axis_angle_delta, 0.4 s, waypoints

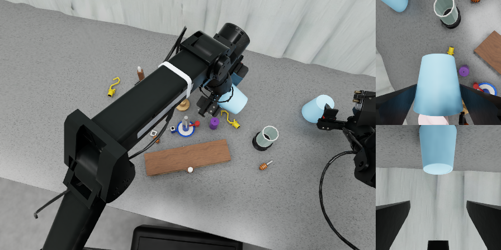R 458 -385 150, 86 -1 -51, 2 100 0, 75. L 451 -68 173, 20 -32 -93, -81 48 -34, 69. Camera 133 12 743, 36 2 -93, 11 -99 2

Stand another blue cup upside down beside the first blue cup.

right position: 0.0 0.1 -0.1; gripper: 7.6
left position: -6.3 0.3 0.6; rotation: -0.36 0.65 0.67 36.4; gripper: 5.2
